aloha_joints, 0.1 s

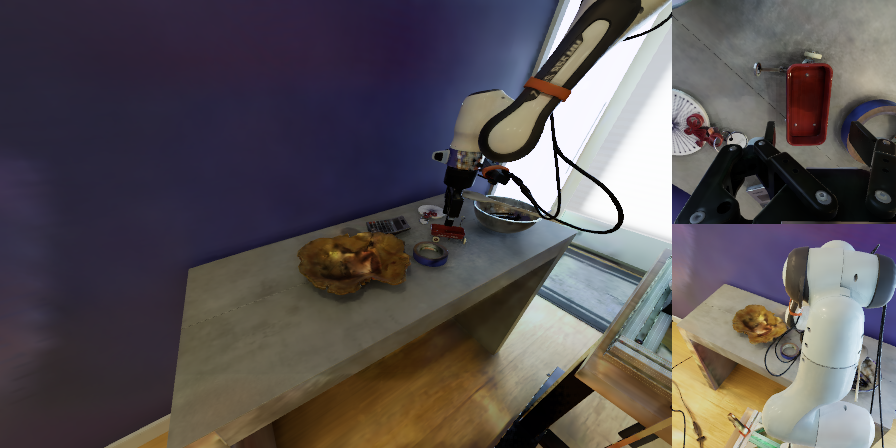R joints 15 21 1 -137 -1 160 -23, 477 146 81, 1 1 -100, -65 76 0, 76. Camera 135 744 445, 74 -42 -53, -51 -86 -3
[0.267, 0.368, 0.021, -2.396, -0.015, 2.789, -0.394, 0.86]

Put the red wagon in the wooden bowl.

[0.271, 0.479, 0.013, -2.380, -0.036, 2.877, -0.402, 0.86]
